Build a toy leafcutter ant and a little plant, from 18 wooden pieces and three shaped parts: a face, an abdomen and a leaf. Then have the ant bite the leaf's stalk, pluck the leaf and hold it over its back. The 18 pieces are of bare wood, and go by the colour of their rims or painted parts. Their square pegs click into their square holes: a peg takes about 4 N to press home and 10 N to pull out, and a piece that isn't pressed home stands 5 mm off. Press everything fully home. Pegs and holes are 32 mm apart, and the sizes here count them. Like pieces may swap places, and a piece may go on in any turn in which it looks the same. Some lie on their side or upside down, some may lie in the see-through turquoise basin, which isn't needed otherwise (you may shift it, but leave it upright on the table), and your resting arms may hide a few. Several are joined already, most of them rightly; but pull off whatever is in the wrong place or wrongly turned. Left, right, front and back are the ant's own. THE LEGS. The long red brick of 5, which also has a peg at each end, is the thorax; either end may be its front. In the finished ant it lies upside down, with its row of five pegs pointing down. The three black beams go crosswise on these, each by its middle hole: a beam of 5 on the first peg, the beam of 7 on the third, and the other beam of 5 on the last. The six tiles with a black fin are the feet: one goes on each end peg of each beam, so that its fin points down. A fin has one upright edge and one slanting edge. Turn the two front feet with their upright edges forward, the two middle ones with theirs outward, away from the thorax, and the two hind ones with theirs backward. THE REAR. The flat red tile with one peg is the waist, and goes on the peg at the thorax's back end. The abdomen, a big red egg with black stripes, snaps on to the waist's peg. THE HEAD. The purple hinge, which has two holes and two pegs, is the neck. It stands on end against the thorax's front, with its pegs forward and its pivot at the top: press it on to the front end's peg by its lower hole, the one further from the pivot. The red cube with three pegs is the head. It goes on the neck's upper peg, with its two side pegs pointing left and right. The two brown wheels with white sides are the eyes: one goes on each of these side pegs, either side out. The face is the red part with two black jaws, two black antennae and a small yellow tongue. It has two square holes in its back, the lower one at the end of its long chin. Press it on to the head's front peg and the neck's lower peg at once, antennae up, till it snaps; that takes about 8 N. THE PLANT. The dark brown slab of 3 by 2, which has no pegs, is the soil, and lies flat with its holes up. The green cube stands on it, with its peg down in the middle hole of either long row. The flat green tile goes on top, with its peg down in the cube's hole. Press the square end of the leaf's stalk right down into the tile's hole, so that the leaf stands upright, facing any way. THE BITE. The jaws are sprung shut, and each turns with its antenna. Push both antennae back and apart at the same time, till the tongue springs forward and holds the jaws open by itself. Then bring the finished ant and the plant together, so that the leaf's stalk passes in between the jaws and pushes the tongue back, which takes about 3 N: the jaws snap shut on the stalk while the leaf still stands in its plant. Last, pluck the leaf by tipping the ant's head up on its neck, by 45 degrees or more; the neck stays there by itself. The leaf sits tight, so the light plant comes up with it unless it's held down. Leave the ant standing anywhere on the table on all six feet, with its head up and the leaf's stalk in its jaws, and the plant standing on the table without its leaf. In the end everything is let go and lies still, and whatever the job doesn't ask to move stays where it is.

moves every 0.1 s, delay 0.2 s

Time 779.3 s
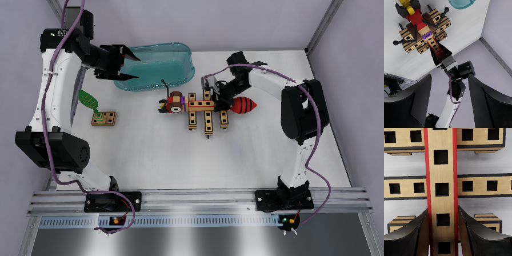C562 R524702383432573497497501600031 L455644381539579547516443581051

L470500501532515515500
L470502500531514517500
L470502499531514518500
L470503499530513519500
L470504498530513520500
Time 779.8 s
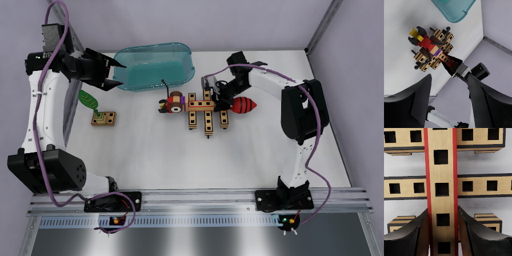C562 R524702383432573497497501600031 L442648377534569564537428559051

L471505498529512522500
L472506497529512523500
L473506497528511524500
L472507496528511525500
L472507496527510526500
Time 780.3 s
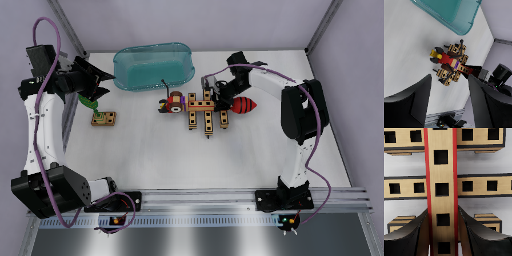C562 R524702383432573497497501600031 L431654373527560576557427537051

L473508496526510527500
L474508496525509528500
L474508495524508529500
L474508495523508530500
L475508494522507530500
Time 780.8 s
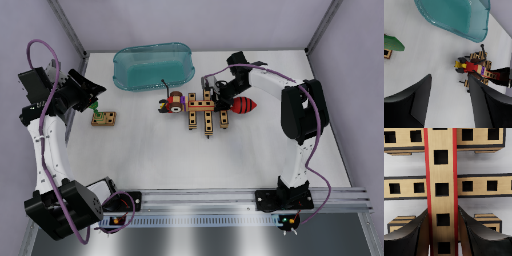C562 R524702383432573497497501600031 L423660368519551584575437521051

L475509494521507531500
L476510494520506531500
L477509493519506532500
L477509493519505533500
L477512494518505533500
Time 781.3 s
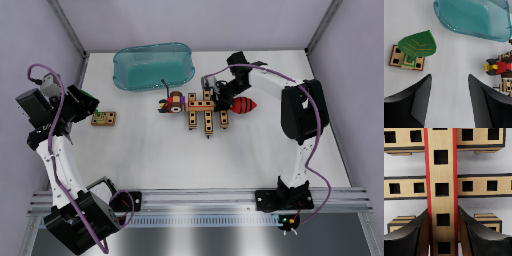C562 R524702383432573497497501600031 L414667363510541591591459509051

L476515494517504533500
L479520499514504528500
L482524503511504523500
L485526506509504519500
L486527506508503517500
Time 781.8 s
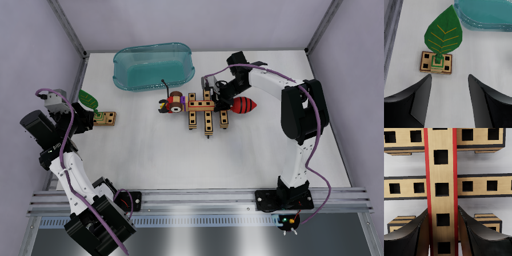C562 R524702383432573497497501600031 L407677359502533594599484504051

L488530504508502514500
L492534503508502512500
L494530503508502511500
L497523504509502511500
L497514506510501511500
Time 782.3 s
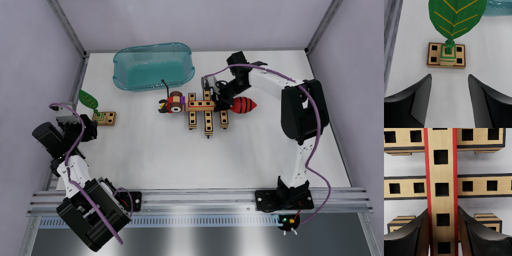C562 R524702383432573497497501600031 L405694359502534594599489502051

L499510506510501510500
L499505505509501510500
L498500508508501509500
L497496510508500509500
L498497511507500508500
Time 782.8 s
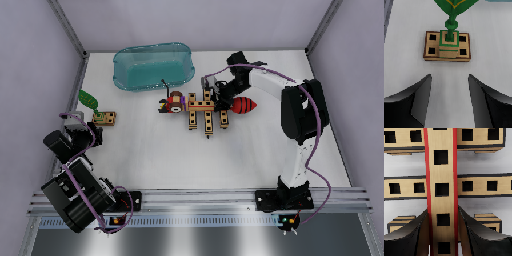C562 R524702383432573497497501600031 L405703360502532595600492501051

L498498509506499507500
L497498508506498506500
L497498507506498506500
L497499507505497505500
L497497504505497504500
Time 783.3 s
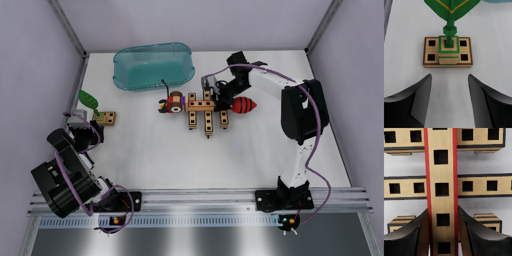C562 R524702383432573497497501600031 L405705364503531595600495499051

L497494502505497504500
L497492500505497504500
L498493499505498504500
L499494499504498503500
L499494499504498503500
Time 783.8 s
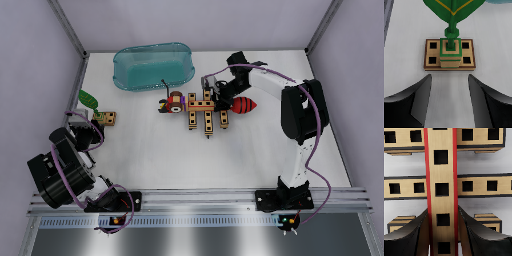C562 R524702383432573497497501600031 L405705365502530595600497499051

L500495499504498503500
L500495498504498503500
L500495498504498503500
L500496498504498502500
L500496498504498502500
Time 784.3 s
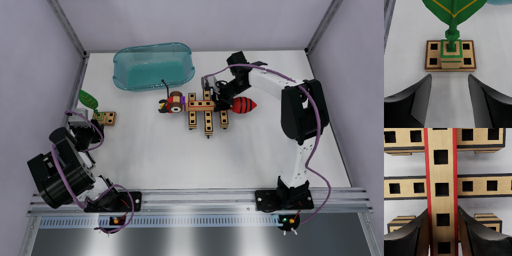C562 R524702383432573497497501600031 L405705366501530596600497499051

L500496498503499502500
L500497497503499502500
L501497497503499502500
L501497497503499502500
L502497497503499502500
L501497497503499502500
L501497497503499502500
L501497497503499502500
L501497497503499502500
L501497497503499502500
L500497498503499502500
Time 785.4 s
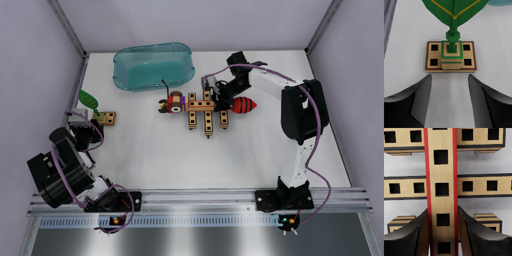C562 R524702383432573497497501600031 L405705366501529596600498499051

L500495499503499502500
L500495499503499502500
L500496498503499502500
L500496498503499502500
L500501506503499502500
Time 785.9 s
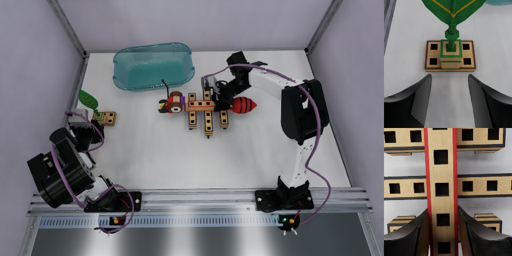C562 R524702383432573497497501600031 L405705365501529596600498499051

L501505512503499502500
L501508516503499502500
L498501515505498503500
L493490517508497505500
L491486518509497506500
L491486518508497506500
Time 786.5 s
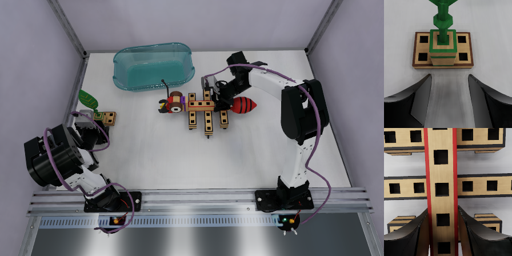C562 R524702383432573497497501600031 L407713368503533594600495498051

L491487518508498505500
L491486517508498505500
L492487516508498504500
L493487515507498504500
L493486513507498504500
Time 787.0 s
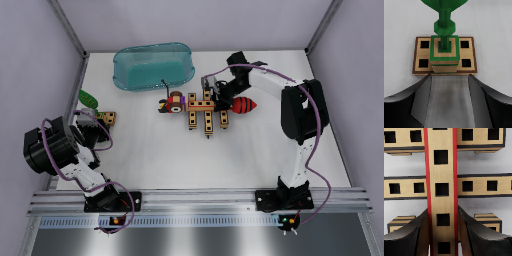C562 R524702383432573497497501600031 L407714371503532595600496499051

L493485512507498504500
L493485510507498504500
L494485509507498504500
L494486509506498503500
L494486508506498503500
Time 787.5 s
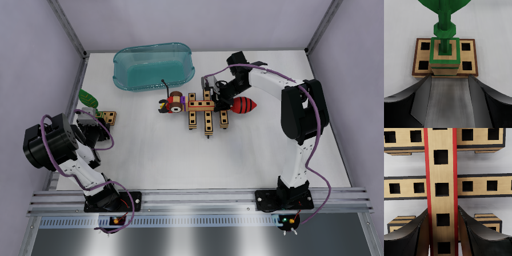C562 R524702383432573497497501600031 L407714372502531595600496499051

L494486508506498503500
L494486508506499503500
L494486508506499503500
L494486508506499503500
L494486508506499504500
L494486508506499503500
L495487507505499503500
L495489506505499503500
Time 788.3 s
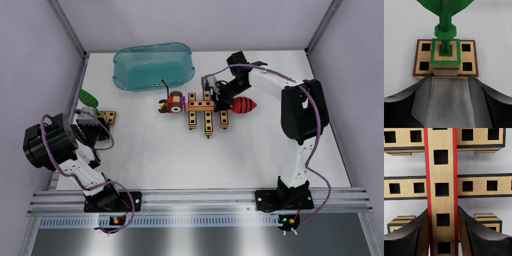C562 R524702383432573497497501600031 L406713372502530595600497499051

L496490505504499503500
L495490505504499503500
L496491505504499502500
L496491505504499502500
L496491505504499502500
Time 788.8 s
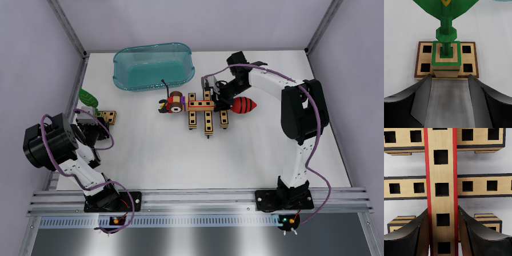C562 R524702383432573497497501600031 L406713373502529596600497499051

L496491505504499502500
L496491505503499502500
L496492504503499502500
L497494503502499502500
L497495502
L497495502
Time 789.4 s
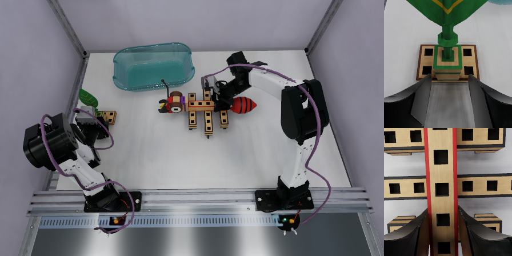C562 R524702383432573497497501600031 L406712373501528596600498499051

L497493505502499502500
L496491507503500502500
L496491507503500502500
L497493505
L499496502
L500496502
L500496502
L499496502
L499496501
L500496502
L499496502
L499496502
L499496502
L499496502
L500496501
L500497501
L500497501
L500497501
L500497501
L500497501
L500497501
L500497501
L500497501
L499497501
L499497501
L499497501
L499497501
L499498500
L500500500500500500500
L500500500500500500466
L500500500500500500466
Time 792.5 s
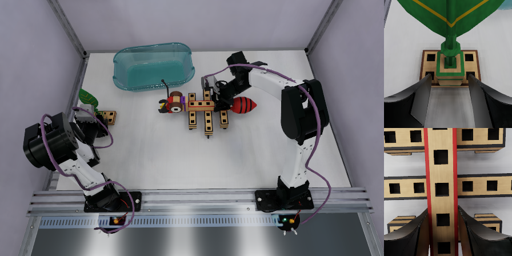C562 R524702383432573497497501600031 L405710375501526596600499499051

L500500500500500500475
L500500500500500500488
L500500500500500500488
L500500500500500500488
L498484503502500501490
L496467506503500502490
L499454507503502503490
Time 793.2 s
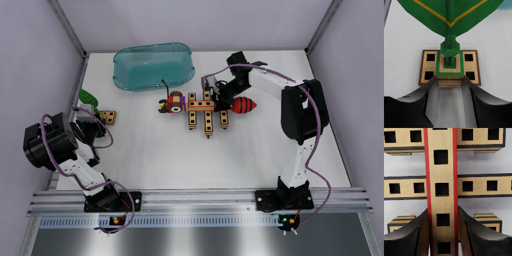C562 R524702383432573497497501600031 L405710375501527596600499499031

L503451506501503502490
L520476505495511500490
L534503506489518498490
L544523508486524498490
L548528508487527499490
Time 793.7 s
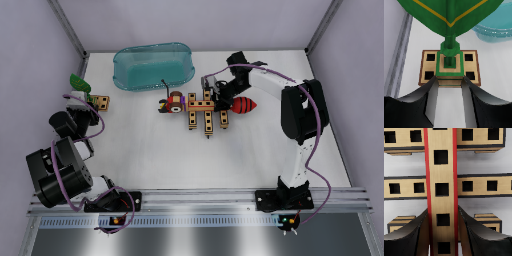C562 R524702383432573497497501600031 L407689380505518598600506493031

L549525508491529501490
L549520508494529502490
L549516506496530502490
L549512505498530502490
L550509502499531501490
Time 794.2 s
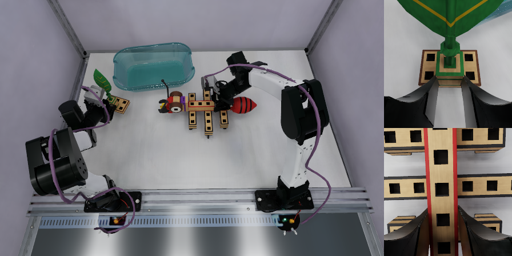C562 R524702383432573497497501600031 L424697385535529589593502463031

L550510500500531500490
L552510496500531499490
L551510494500531499490
L551511490500531498490
L547511488500529497490
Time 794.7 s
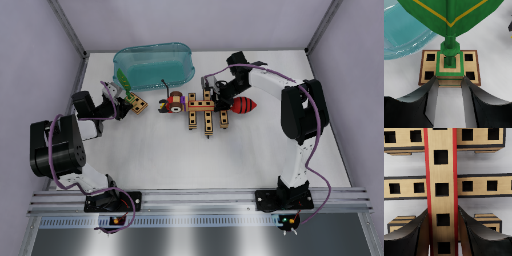C562 R524702383432573497497501600031 L441699387562530573575503434031

L538511486500524497490
L529516486499517497490
L521517488499512497490
L517518490499509497490
L514516491500508498490
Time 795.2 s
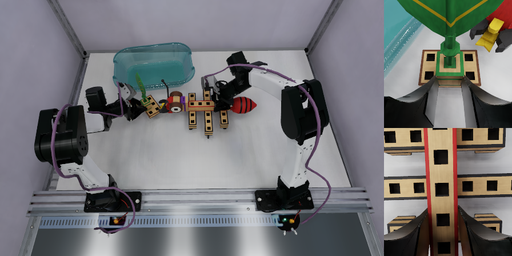C562 R524702383432573497497501600031 L454704386578529556558501419031

L513514491500507498490
L512513490500506498490
L511514489499506498490
L510515488498506498490
L510516486497505497490
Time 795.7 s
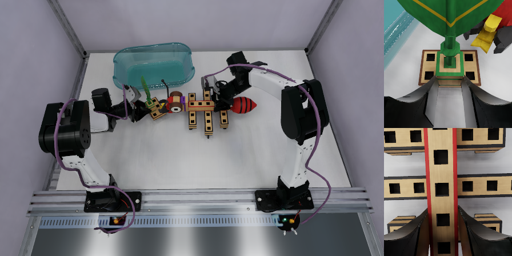C562 R524702383432573497497501600031 L458706387580528554555503417031

L509516486497505497490
L508514486497505498490
L507512485496504498490
L506510485496504498490
L505510485496504498490
